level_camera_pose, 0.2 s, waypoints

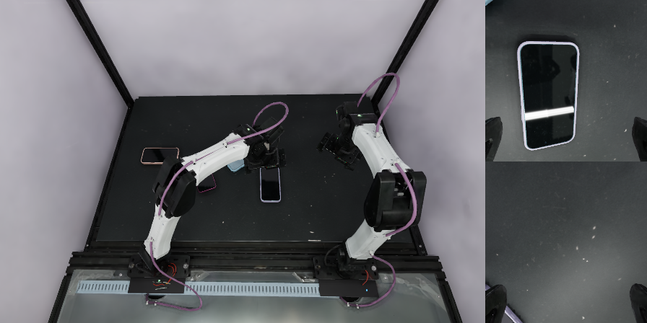R 300 811 499, 0 99 17, 81 10 -58, 93. L 70 830 478, 31 94 15, 95 -31 1, 93. Camera 940, -3 86 52, 100 3 0
R575703375500599517581510442093 L518707369531594515595469501093

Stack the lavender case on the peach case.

R575704374500599517581510442093 L517711366513598515599487501093
